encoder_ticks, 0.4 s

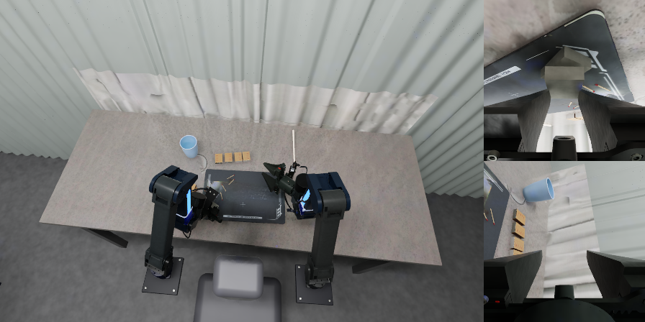R joints 9 120 31 78 -41 94, 387 -79 202, 63 76 -16, 27 -2 96, 57. L joints -19 124 18 56 7 10, 278 133 39, 53 -33 -78, 53 85 0, 31. Camera -100 -21 1161, 48 3 -88, 6 -100 0
2149,3417,2403,2935,1582,3116,57,1834,3464,2258,2691,2129,2162,31

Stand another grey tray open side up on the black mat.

2151,3418,2403,2935,1586,3118,57,1844,3322,2271,2557,2184,2041,21
